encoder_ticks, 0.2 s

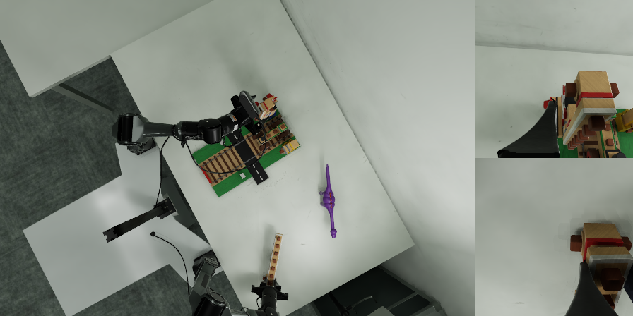R joints -55 92 -48 21 51 60, 198 -481 57, 24 14 -96, -77 63 -10, 31. L joints -30 97 -96 37 50 -47, 464 146 307, 81 5 -58, 7 -100 0, 79. Camera 294 -5 1331, 2 4 -100, 88 -47 0
1418,3090,1504,2283,2626,2733,31,1706,3147,955,2468,2616,1512,79

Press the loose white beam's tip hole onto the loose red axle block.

1445,3102,1483,2230,2647,2795,0,1706,3147,955,2468,2616,1512,80
